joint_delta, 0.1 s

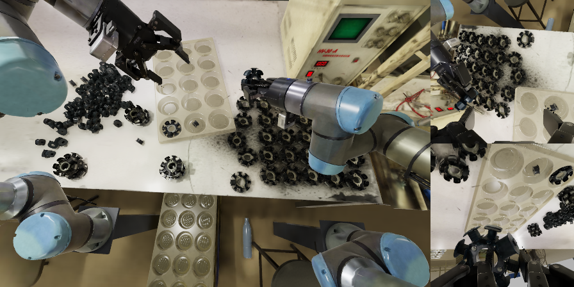R joints 111 -93 127 -180 -75 1, 457 -79 305, 63 54 -55, -55 82 17, 35. L joints 45 -99 99 -118 -112 -65, 394 120 418, 3 -57 -82, -24 79 -56, 87. Camera 83 -1 745, 37 3 -93, 6 -100 -1

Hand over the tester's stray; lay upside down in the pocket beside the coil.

R497573575136595539465 L512491473509454550501
